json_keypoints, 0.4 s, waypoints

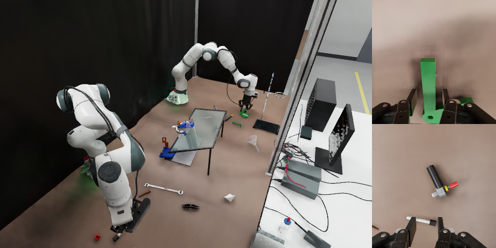R 533 -824 280, -4 5 -100, 3 -100 -5, 36. L 614 650 19, -4 -17 -99, 98 -21 -1, 42. Camera 954 -1103 1122, -39 70 -60, 88 48 0
{"right": {"points": [537.9, -829.9, 400.0, 532.1, -796.5, 281.6, 534.0, -852.1, 278.9]}, "left": {"points": [619.4, 670.2, 137.4, 644.6, 643.5, 19.0, 583.6, 656.8, 19.4]}}

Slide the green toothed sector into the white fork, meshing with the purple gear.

{"right": {"points": [537.9, -829.6, 400.3, 531.9, -796.6, 281.8, 533.7, -851.8, 279.2]}, "left": {"points": [618.6, 670.8, 138.0, 624.2, 648.5, 19.7, 602.6, 653.2, 19.8]}}
